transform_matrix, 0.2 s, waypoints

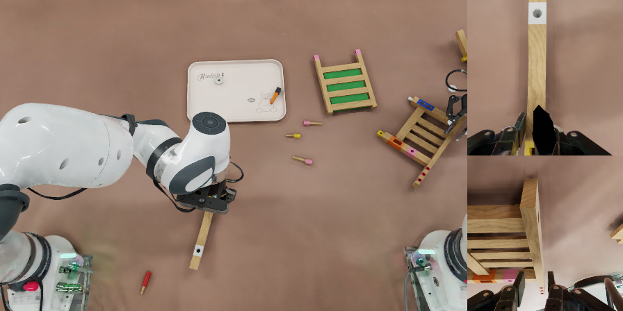R 331 -597 73, -58 41 -70, -65 -75 10, 28. L 150 91 30, -26 7 -96, 23 97 1, 21. Camera -82 7 1034, 35 2 -94, -1 -100 -2
right matrix: 0.486 -0.653 -0.580 0.331 -0.520 -0.750 0.409 -0.597 -0.702 0.102 -0.704 0.073; gripper: 0.028
left matrix: -0.939 0.229 -0.256 0.150 0.219 0.973 0.068 0.091 0.264 0.008 -0.964 0.030; gripper: 0.021

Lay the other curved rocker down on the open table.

right matrix: 0.481 -0.659 -0.578 0.333 -0.522 -0.745 0.415 -0.596 -0.705 0.102 -0.702 0.071
left matrix: -0.935 0.227 -0.274 0.153 0.220 0.974 0.057 0.086 0.279 -0.007 -0.960 0.022; gripper: 0.000
